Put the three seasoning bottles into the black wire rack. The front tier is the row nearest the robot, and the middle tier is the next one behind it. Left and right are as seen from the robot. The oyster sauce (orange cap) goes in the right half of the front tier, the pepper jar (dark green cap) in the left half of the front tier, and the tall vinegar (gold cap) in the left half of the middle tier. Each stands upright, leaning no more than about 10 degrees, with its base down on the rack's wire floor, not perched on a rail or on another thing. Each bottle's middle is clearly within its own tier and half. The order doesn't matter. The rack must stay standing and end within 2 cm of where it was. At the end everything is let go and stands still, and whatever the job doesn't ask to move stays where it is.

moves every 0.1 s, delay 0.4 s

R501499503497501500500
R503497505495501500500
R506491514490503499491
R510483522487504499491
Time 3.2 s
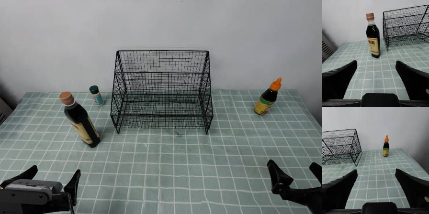C546 R581596297502529596600506497100 L433598294501535594599514494100

R514479532486505498488
R516479538486505497492
R515483535488503497500
R515485536491503497492
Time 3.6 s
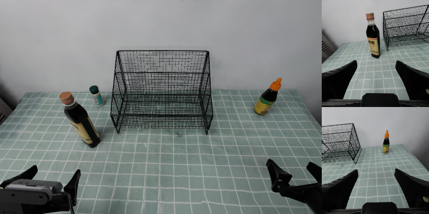C546 R582596301504544590600506493090 L433598294501535594599514494100

R516487538492502497493
R517488541491503499500
R513490531495502499500
R513492531495502499492
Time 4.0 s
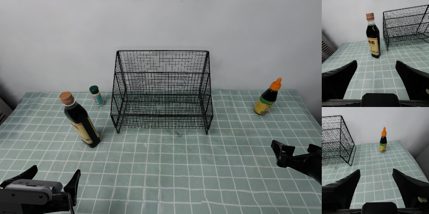C546 R586591312508556582599502489079 L433598294501535594599514494100

R514496534495502499492
R517493541495502499500
R514495530496501499500
R514496531497501499494
